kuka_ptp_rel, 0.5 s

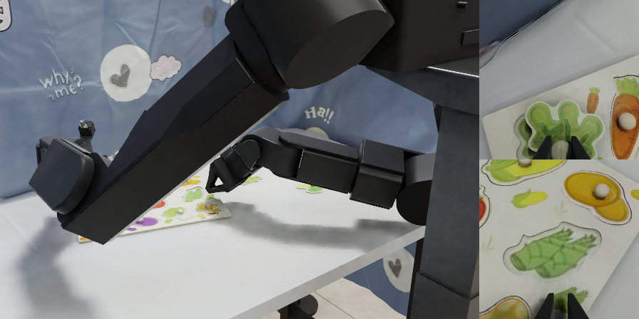R joints -17 1 41 -89 -7 -21 57, 460 23 32, 66 24 -71, 34 -94 1, 8. L joints 42 -26 -30 50 33 -36 -37, 611 224 36, 54 -46 -71, -65 -76 0, 12. Camera -411 609 510, 74 -56 -37, -60 -80 0

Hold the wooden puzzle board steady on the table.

R: PTP_REL {A1 -0.10, A2 -0.05, A3 0.08, A4 0.12, A5 -0.11, A6 -0.20, A7 -0.06}
R: GRIP(9.8)
L: PTP_REL {A1 0.06, A2 0.01, A3 0.07, A4 -1.00, A5 0.15, A6 -0.50, A7 0.75}
L: GRIP(0.0)
